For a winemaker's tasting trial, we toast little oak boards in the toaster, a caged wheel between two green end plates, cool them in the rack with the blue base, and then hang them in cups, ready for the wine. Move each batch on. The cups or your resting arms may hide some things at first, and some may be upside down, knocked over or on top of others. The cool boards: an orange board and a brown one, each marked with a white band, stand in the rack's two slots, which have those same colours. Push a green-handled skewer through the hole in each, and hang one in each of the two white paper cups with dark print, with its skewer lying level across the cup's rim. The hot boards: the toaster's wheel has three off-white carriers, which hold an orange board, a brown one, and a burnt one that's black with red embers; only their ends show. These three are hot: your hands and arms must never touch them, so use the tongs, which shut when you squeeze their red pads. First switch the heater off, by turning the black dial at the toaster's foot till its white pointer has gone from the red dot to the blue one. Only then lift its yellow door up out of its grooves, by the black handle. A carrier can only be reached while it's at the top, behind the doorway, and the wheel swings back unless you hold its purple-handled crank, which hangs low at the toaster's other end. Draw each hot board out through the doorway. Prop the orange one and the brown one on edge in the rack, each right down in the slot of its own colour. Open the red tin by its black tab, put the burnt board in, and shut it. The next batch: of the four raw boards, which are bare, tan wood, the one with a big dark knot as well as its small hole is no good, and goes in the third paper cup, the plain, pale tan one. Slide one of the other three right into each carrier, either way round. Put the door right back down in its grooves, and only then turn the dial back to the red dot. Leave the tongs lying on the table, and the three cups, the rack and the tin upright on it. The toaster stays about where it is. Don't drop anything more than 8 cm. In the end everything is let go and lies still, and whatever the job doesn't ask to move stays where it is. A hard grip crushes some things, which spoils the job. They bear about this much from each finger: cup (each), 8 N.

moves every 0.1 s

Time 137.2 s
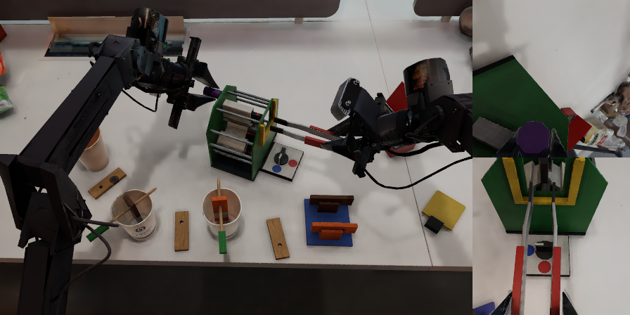C555 R538650361428561532541500591030 L485649393560572535532438572018

R487499506499500501500
R492499504
R493499503
R493499504
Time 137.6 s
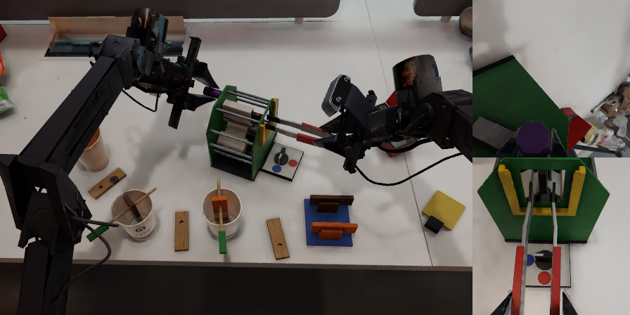C555 R535650363427561532541502591030 L485649393560572535532438572018

R492499504
R494500503
R495500503
R494499503
